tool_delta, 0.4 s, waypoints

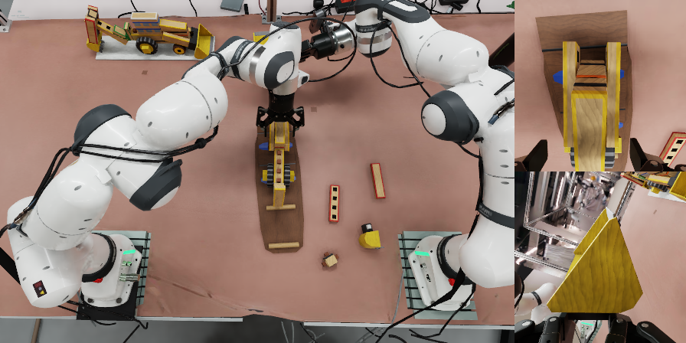R 55 843 660, -95 10 -30, -1 94 34, 41. L 49 927 430, -1 90 -43, 100 1 -2, 88. Camera 1057, -2 95 31, 100 3 0

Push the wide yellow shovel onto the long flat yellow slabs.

R501501500500500500460 L502501529501502502501
